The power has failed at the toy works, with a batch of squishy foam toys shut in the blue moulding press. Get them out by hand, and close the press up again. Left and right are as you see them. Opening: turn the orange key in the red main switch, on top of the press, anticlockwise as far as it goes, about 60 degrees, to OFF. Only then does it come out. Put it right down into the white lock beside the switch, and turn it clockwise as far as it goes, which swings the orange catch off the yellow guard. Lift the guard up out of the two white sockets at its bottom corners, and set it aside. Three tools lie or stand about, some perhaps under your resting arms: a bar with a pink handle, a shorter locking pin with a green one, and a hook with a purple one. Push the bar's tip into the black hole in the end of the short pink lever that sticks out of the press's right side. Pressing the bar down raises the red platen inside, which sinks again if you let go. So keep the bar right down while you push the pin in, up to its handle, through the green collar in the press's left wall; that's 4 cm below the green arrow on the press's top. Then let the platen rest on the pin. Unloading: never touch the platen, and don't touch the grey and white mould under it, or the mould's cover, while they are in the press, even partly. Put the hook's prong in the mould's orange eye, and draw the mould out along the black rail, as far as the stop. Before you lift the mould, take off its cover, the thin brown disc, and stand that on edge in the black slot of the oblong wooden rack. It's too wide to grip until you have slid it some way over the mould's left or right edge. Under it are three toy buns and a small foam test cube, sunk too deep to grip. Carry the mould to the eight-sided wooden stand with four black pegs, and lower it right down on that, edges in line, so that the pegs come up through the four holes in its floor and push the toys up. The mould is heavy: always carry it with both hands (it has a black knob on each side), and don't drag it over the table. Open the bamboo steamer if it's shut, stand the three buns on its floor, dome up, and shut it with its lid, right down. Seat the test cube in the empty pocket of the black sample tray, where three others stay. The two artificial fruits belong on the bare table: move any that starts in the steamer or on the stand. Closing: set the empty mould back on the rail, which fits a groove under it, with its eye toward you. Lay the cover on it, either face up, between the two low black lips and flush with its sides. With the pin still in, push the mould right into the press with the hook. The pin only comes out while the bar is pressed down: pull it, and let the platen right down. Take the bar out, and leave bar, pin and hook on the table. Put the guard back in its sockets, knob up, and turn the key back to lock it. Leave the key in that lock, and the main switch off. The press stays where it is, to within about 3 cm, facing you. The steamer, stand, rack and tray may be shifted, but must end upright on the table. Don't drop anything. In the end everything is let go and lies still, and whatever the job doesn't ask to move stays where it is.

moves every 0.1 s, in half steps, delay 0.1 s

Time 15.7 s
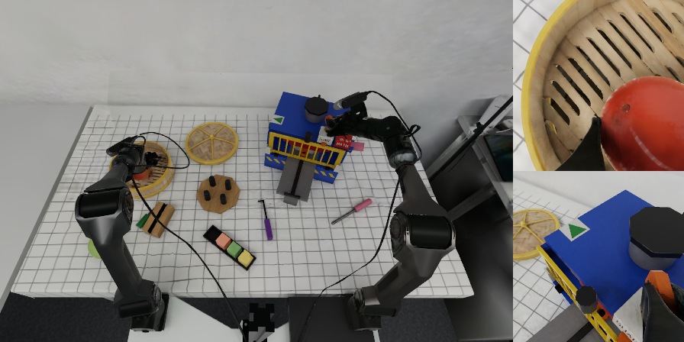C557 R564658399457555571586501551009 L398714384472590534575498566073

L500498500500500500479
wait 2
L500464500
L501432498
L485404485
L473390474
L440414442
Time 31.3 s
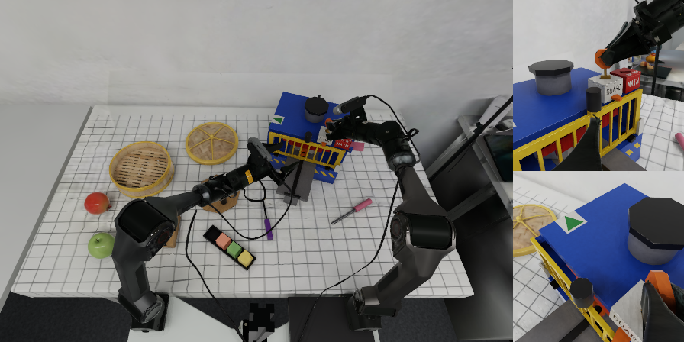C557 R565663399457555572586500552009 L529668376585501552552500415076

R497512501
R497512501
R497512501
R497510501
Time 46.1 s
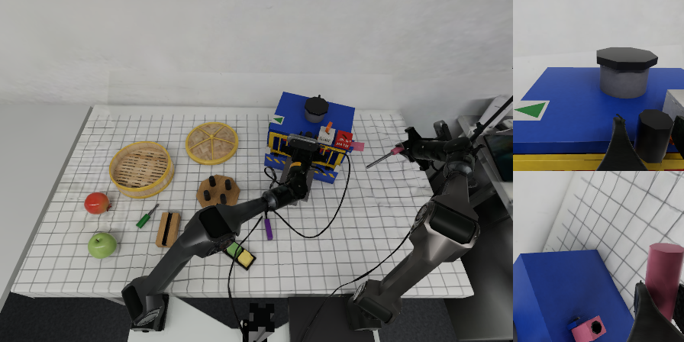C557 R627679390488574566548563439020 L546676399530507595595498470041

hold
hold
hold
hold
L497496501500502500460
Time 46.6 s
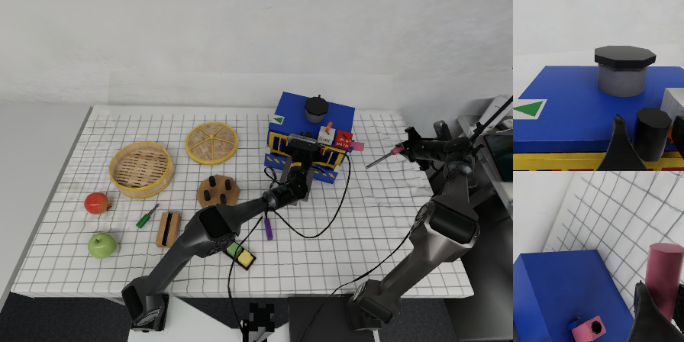C557 R627679390488574566548563439020 L546676399531507595595498469041

L497494501500502500460
L498494499500500500475
L499496497500500500479
L499474497500500500479
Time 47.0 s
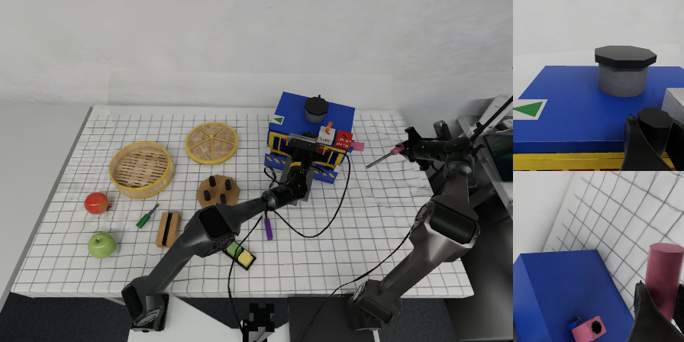C557 R627679390488574566548563439020 L546676399531507595595498469022

L498452499500500500479
L496434498
L496416495
L496400495505502498490
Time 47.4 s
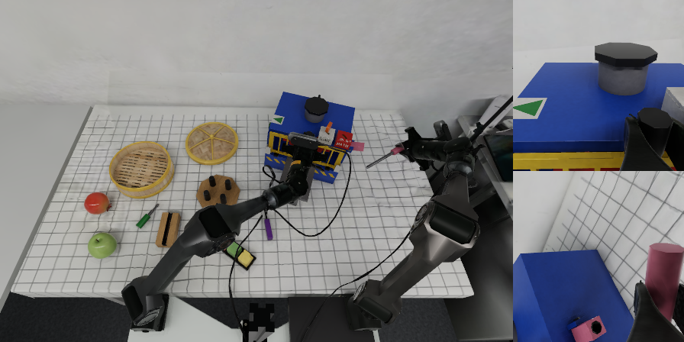C557 R627679390488574566548563439020 L546676399530512594595498470022

L496384495511502497490
L481382463513502496490
L465386430514500491490
L414416439511490492490
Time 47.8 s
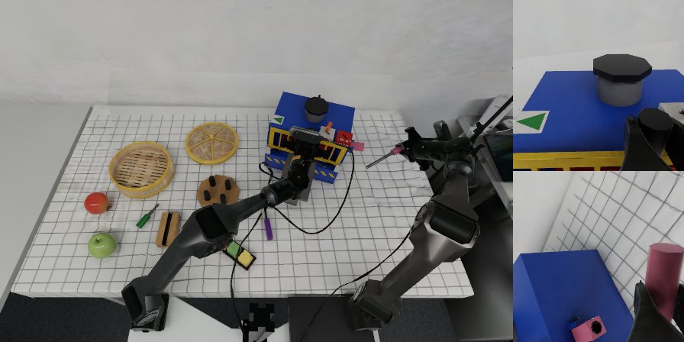C557 R627679390488574566548563439020 L544665396531512594595499469022

L382448463509482496490
L352466499506476497490
L330470524508470497490
L320466534508468497490
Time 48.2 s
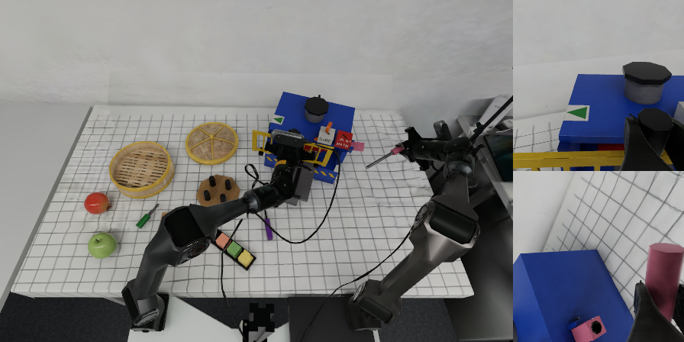C557 R627679390488574566548563439020 L520663392520512597598500480022

L322464534509468496490
L326464531509470496490
L329466530510472498490
L330468528510472498490
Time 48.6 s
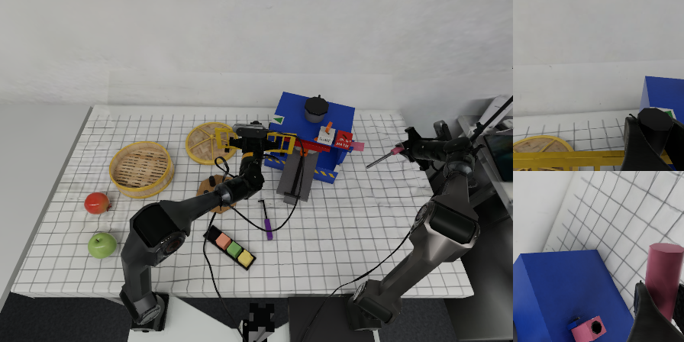C557 R627679390488574566548563439020 L495662397505511599600499495022

L332468528510472498490
L333470526510472498490
L336470525509474500490
L338472526507474499490
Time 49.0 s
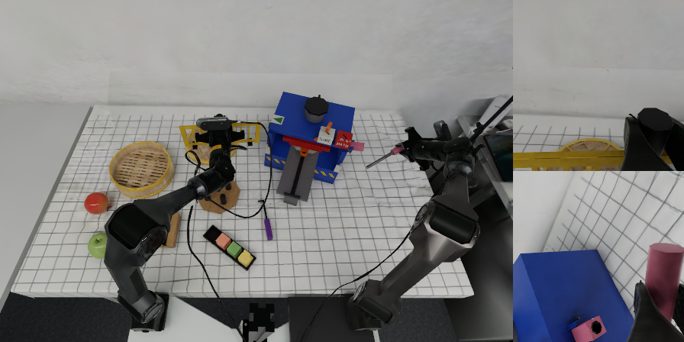C557 R627679390488574566548563439020 L467661403488510599599499512022

L338472526506474501490
L339476524506474501490
L339480524506476501490
L339486524508476502490
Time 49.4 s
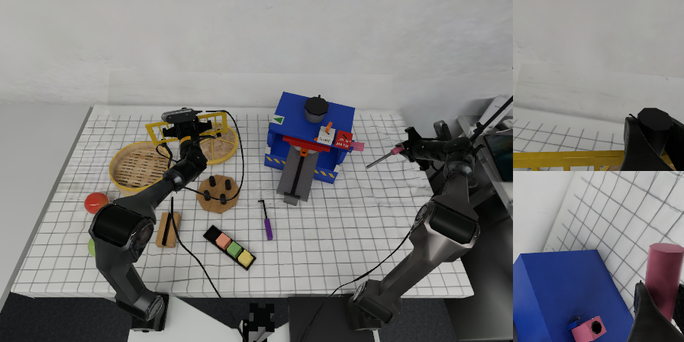C557 R627679390488574566548563439020 L435660408471510595596499529022

L340492525508476502490
L344502527507474504490
L347512530505474503490
L349518530505476503490
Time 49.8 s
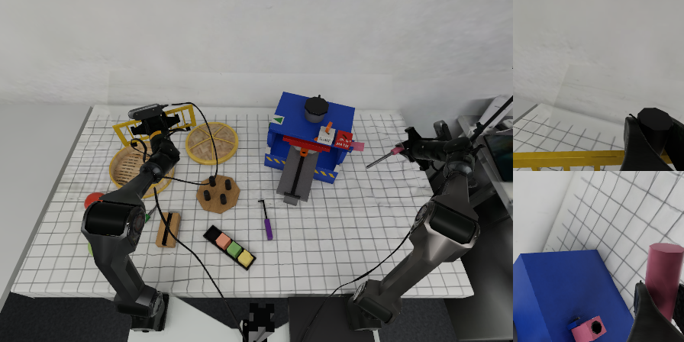C557 R627679390488574566548563439020 L408664412456510589590499544022

L349524530508476502490
L354532530508476502490
L356540529507478504490
L358544530507478504490
